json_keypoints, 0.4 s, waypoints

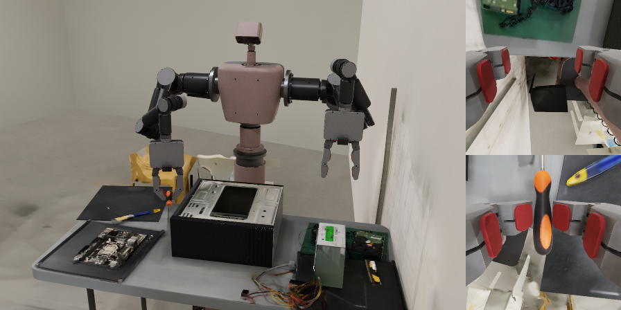R 370 -283 41, 7 2 -100, 31 -95 0, 18. L 346 434 215, 2 0 -100, 3 -100 0, 105. Camera 2072 432 912, -91 -23 -34, -24 97 0
{"right": {"points": [362.0, -285.7, 161.1, 364.4, -264.9, 41.4, 376.1, -300.7, 41.3]}, "left": {"points": [343.3, 433.5, 335.4, 347.9, 371.5, 215.2, 344.2, 496.5, 215.7]}}

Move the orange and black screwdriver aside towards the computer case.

{"right": {"points": [374.6, -278.4, 159.1, 377.1, -258.0, 39.4, 388.6, -293.1, 39.3]}, "left": {"points": [343.2, 433.8, 335.4, 347.9, 372.1, 215.2, 344.2, 496.7, 215.7]}}
